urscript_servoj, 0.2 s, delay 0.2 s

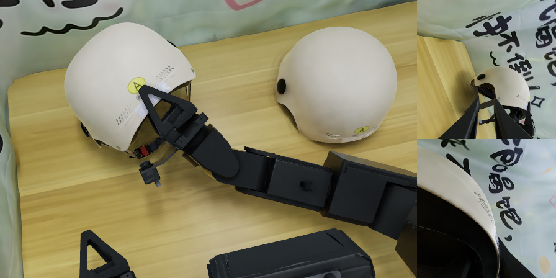R joints -23 15 64 -100 81 -16 28, 378 90 211, 67 58 47, -44 -21 87, 22. L joints -54 1 -11 143 62 13 20, 181 216 160, 95 30 -10, 20 -33 92, 18. Camera 120 45 726, 30 -6 -95, -21 -98 0
servoj([-0.4026, 0.2644, 1.1163, -1.7471, 1.4201, -0.2755, 0.4898]) # right
rq_move(198) # right
servoj([-0.9413, 0.0224, -0.1964, 2.4985, 1.0796, 0.2218, 0.3437]) # left
rq_move(208) # left

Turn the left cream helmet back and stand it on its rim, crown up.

servoj([-0.3718, 0.2041, 1.1046, -1.6672, 1.4395, -0.3892, 0.5604]) # right
rq_move(255) # right
rq_move(205) # left
